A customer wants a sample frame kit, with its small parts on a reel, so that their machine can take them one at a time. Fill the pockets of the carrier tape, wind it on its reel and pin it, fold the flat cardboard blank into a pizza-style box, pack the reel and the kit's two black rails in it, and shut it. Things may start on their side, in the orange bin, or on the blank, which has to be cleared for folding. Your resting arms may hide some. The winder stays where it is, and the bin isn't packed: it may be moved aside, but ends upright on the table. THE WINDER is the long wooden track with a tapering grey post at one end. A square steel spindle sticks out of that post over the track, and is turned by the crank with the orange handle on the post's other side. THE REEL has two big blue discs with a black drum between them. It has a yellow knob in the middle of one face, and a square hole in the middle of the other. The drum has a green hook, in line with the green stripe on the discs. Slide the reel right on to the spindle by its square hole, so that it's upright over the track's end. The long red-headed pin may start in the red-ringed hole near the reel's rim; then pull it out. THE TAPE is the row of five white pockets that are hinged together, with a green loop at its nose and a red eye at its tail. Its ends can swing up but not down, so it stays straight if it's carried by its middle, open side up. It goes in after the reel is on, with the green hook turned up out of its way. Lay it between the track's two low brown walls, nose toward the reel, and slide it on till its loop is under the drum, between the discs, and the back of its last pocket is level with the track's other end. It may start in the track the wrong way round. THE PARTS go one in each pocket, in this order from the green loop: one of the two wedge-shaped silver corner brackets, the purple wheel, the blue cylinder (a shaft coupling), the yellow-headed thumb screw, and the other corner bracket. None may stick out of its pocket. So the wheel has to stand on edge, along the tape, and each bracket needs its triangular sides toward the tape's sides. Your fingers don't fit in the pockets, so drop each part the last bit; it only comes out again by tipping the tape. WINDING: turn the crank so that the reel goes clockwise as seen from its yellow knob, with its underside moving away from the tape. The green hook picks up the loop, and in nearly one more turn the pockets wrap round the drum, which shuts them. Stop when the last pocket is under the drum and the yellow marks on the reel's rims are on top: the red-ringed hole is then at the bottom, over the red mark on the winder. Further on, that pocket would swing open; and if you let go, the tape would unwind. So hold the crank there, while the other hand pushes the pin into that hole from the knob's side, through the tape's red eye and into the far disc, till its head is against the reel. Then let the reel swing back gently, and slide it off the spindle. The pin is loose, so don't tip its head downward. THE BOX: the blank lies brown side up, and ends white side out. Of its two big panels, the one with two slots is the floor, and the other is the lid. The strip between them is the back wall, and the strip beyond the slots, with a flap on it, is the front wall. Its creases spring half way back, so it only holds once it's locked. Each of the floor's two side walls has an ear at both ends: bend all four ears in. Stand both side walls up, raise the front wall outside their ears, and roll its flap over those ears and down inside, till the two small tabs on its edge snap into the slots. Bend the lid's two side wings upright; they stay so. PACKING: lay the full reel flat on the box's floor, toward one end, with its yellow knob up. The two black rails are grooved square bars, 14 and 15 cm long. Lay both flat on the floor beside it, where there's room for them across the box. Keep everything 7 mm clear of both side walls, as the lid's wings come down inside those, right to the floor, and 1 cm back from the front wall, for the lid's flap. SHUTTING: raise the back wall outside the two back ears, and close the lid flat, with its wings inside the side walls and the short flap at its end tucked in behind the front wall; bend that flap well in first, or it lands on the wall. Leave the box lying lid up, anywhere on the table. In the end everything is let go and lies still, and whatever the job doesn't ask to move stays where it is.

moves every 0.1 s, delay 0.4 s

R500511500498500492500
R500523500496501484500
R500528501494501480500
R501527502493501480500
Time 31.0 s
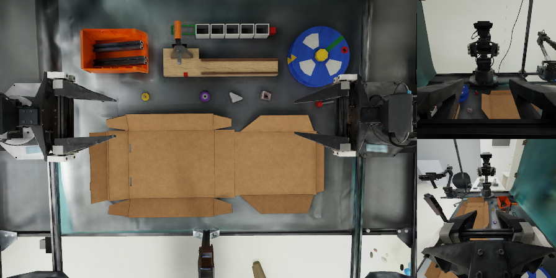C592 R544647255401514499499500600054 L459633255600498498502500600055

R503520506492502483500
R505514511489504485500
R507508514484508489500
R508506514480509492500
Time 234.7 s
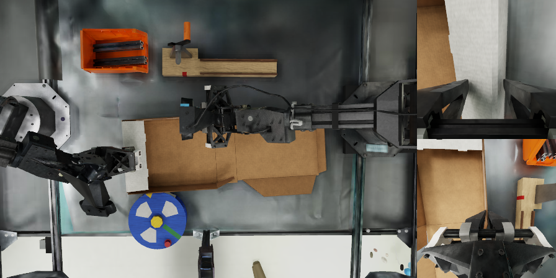C592 R498707259457590507498492600003 L450704233525597502597475502040

R503506499 L496510500499499509493
R502505499 L495509500499499507493
R502505499 L496507499499500505495
R503506499 L495507500499500504491
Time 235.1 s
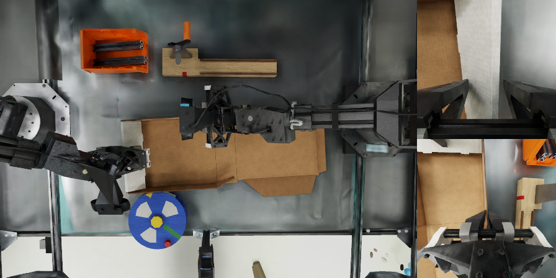C592 R498707259457590507498492600003 L450707233509600501599491504040

R503506499 L494507500500500502492
R502505499 L494504499500499501485
R502505499 L493503500500500501488
R503506499 L492503500500500501477
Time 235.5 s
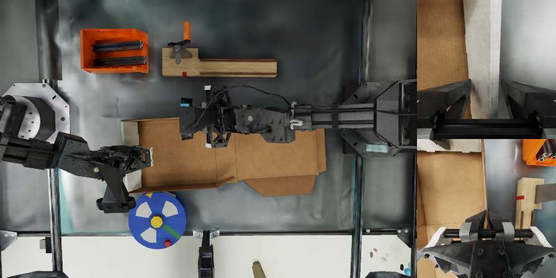C592 R498707259457590507498492600003 L449710233502600500600498505033

R503506499 L493503501500500501481
R502505499 L495502501500500501490
R502505499 L496502500500501500490
R503506499 L496502500500501500491
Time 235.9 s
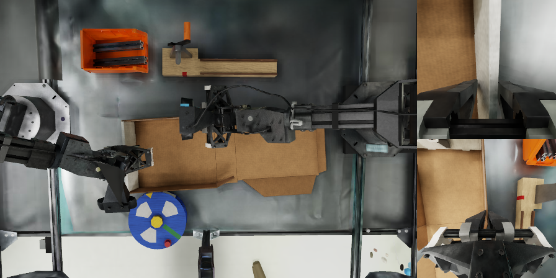C592 R498707259457590507498492600003 L448710233500600500600500505012

R503506499 L496502500500500500492
R503506499 L497501500500500500494
R502505499 L498501500500500500493
R502505499 L497501500500500501493
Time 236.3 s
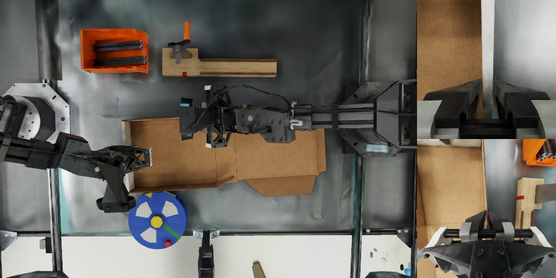C592 R498707259457590507498492600003 L448711233500600500600500506009

R503506499 L497501500
R503506499 L498501500
R502505499 L498501501
R502505499 L498501501
R503506499 L498501500
R503506499 L498501500
R502505499 L498501500
R502505499 L498501501
R503506499 L498501501
R503506499 L498501500
R502505499 L498501500
R502501499500499499514 L498501500
R503498499500499498514 L498501501
R502484499500499499510 L498501501
R499469500 L498501501
R495457500
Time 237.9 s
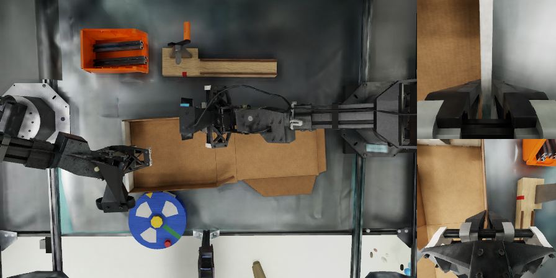C592 R498707259457590507498492600005 L448711233500600500600500506008

R500500500500500500500
R500500500
hold
R498493501
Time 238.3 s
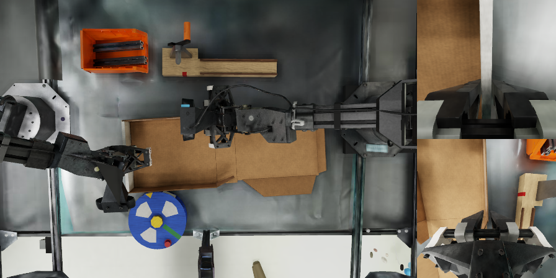C592 R500704258462592506496492600015 L448711233500600500600500506008

R491482500500500505500
R485472499500501508500
R486461499500501508500
R488451500500500507500
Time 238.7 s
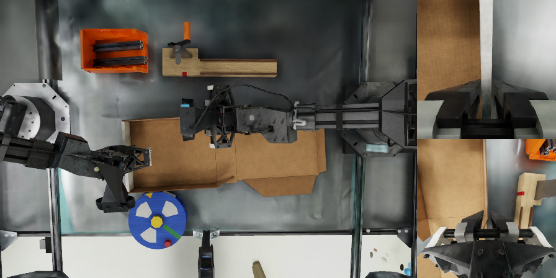C592 R501705259463593506496492600015 L448711233500600500600500506008

R506458502498499501500
R521466505496499496500
R532480509495500493500
R538491512494500491500
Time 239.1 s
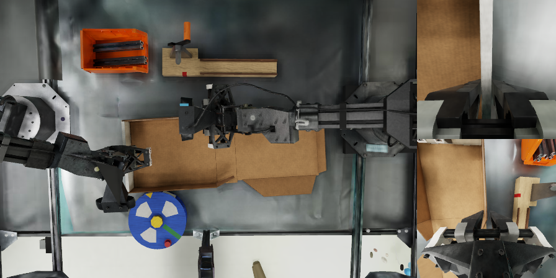C592 R500700259460592507497491600015 L448711233500600500600500506008

R536497511495500492500
R523507507496500495485
R511517503498501499485
R502524500499500501495
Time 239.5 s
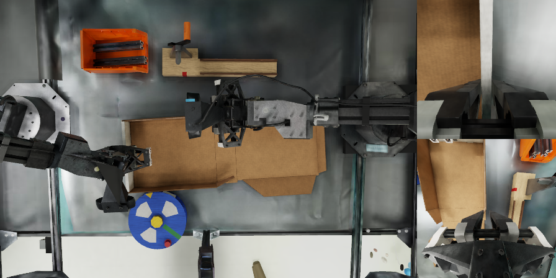C592 R508693260467594502494496600015 L448711233500600500600500506008

R499530499
R499520500
R499508501
R497501491
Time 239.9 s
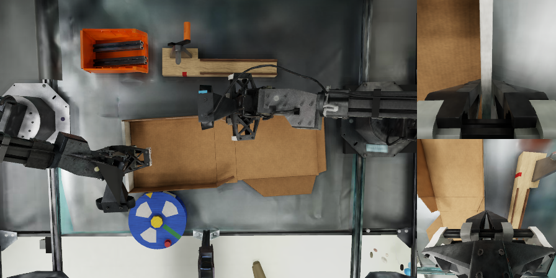C592 R516698262474596498494500600000 L448711233500600500600500506008

R495500482
R493499474
R491498470
R485496475
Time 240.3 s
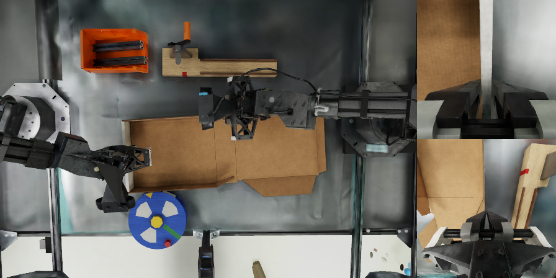C592 R516704261473596498494500600000 L448711233500600500600500506008

R482496480
R479496484
R478495485
R483495489
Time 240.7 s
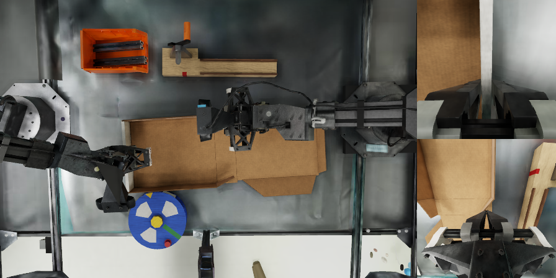C592 R514705253474597498494500600000 L448711233500600500600500506008

R489494493
R496477497
R501460498
R504453487
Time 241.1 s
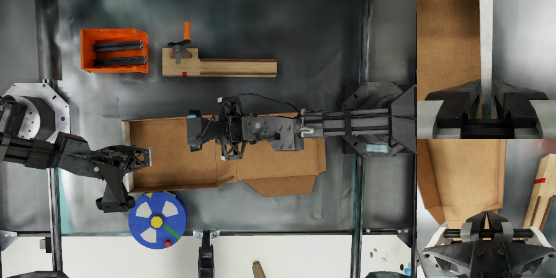C592 R509705249474597498494500600000 L448711233500600500600500506008

R505454476500500504500
R504469469500500503500
R502480471500499503500
R500487477499499503500
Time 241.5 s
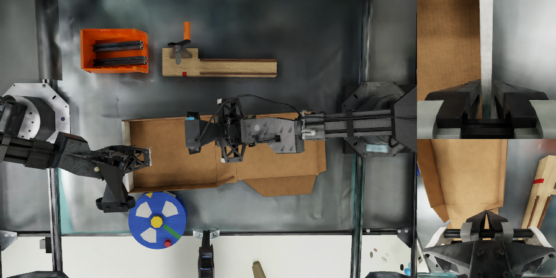C592 R511699248476597499495500600000 L448711233500600500600500506008

R498487484499500504500
R498488487500500504500
R498489488500500503500
R499490488499499503500
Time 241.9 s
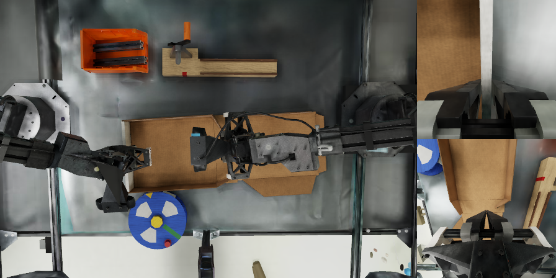C592 R513694239476597499494500600000 L448711233500600500600500506008

R499490489499500503500
R498489490499500503500
R498490490500499503500
R498490493
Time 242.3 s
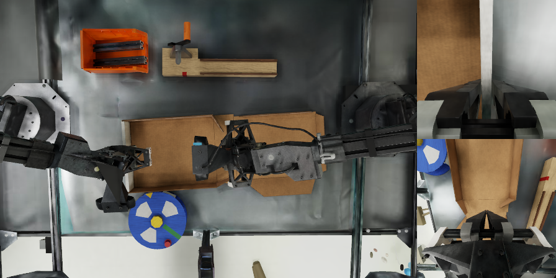C592 R514694235476597499495500600000 L448711233500600500600500506008

R498490496
R497490498
R497490498
R497490498
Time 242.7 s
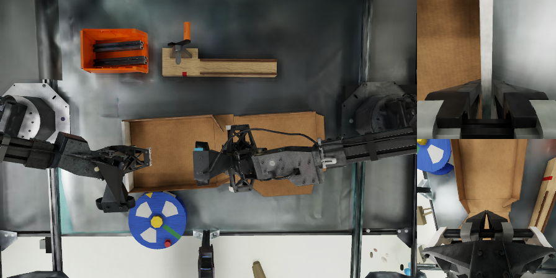C592 R514694233475597499494500600000 L448711233500600500600500506008

R497491498
R498494498
R498496499
R498498499
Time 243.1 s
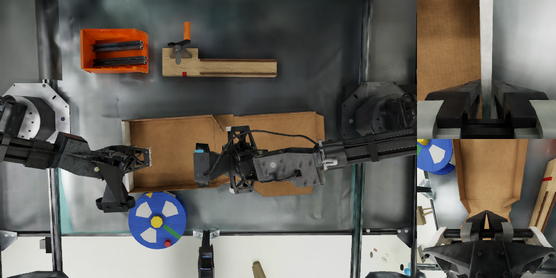C592 R514693233475597499494500600000 L448711233500600500600500506008

hold
hold
hold
R505504486499501499500
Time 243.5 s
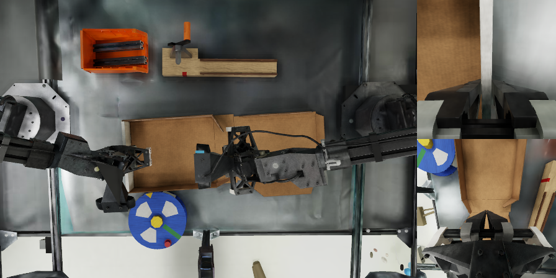C592 R514691232474596499494500600000 L448711233500600500600500506008

R509507472
R513510463500499498500
R514511459
R513511461
R511509463
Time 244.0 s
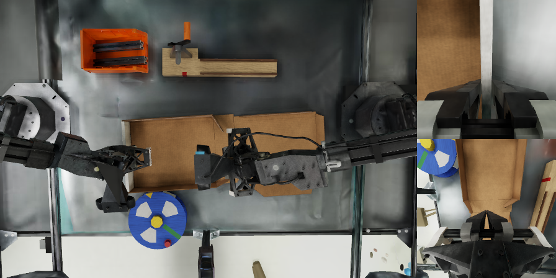C592 R514691230473596498496501600000 L448711233500600500600500506008

R507520475
R504532486
R500539497
R501543503
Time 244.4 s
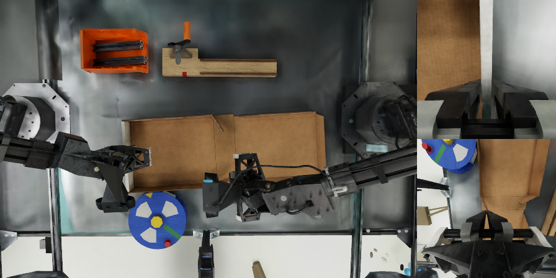C592 R519692213473596497495501600000 L448711233500600500600500506008

R503532505502501497500
R504520505501501497500
R501512514
R499510524
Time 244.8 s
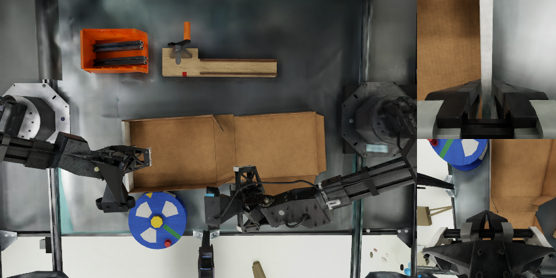C592 R518701209473596497494502600000 L448711233500600500600500506008

R495510531
R494509534
R491507528
R488507523
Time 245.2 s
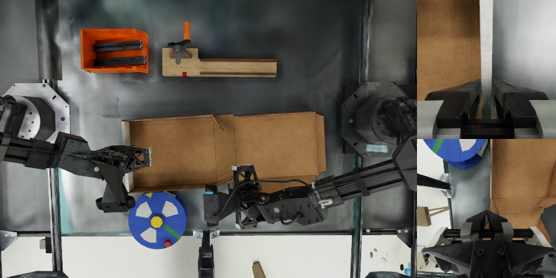C592 R518704210473596497494502600000 L448711233500600500600500506008

R485506519
R482507516
R488507512
R494506509
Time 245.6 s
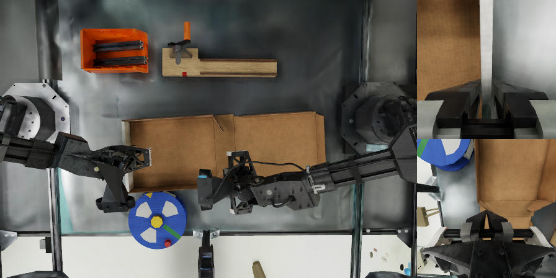C592 R515705218474596497494502600000 L448711233500600500600500506008

R503487506
R508467505
R520465500502500498540
R529473493503500497540
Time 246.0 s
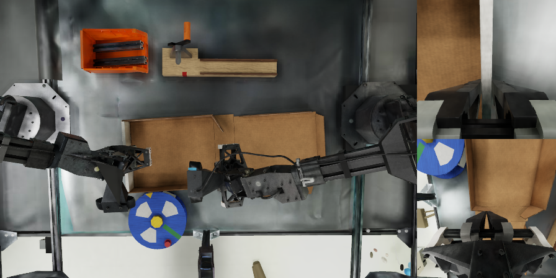C592 R510705221474596497494501600000 L448711233500600500600500506008

R532486490504500495535
R538498488505499494515
R540505490506500493500
R543507489506500492500
